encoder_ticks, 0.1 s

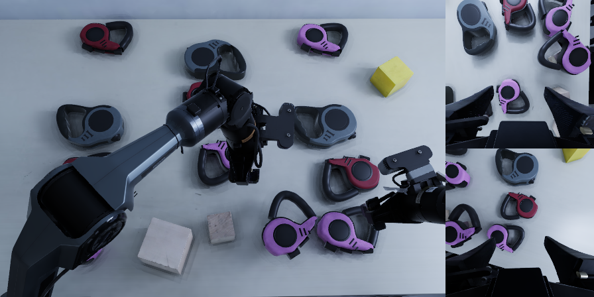R joints -15 66 -32 16 47 -44, 211 -320 128, 30 12 -95, 30 -95 -2, 98. L joints -45 124 -103 -15 64 57, 307 -68 121, 0 -26 -97, -100 9 -2, 99. Camera 1 5 851, 40 -2 -92, 0 -100 2
1881,2802,1681,2224,2586,1547,98,1539,3464,879,1881,2773,2697,99

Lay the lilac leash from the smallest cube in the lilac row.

2155,2815,1661,2181,2594,1650,99,1640,3509,825,1872,2760,2648,100
